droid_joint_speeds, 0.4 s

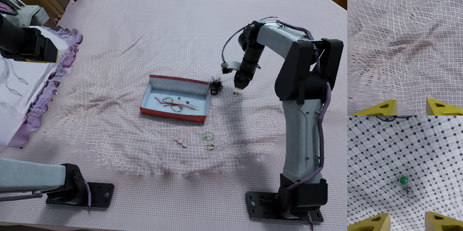R joints 6 140 128 -79 0 -58, 468 -262 56, -1 -1 -100, 90 -43 -1, 26. L joints 14 77 99 -83 5 12, 278 360 310, 48 2 -87, 1 -100 -2, 22. Camera -69 -5 548, 59 6 -81, 6 -100 -3

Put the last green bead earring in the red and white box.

[0.00, 0.01, -0.13, 0.14, 0.00, 0.00, 0.71, 0.00, 0.00, 0.00, 0.00, 0.00, 0.00, 0.76]
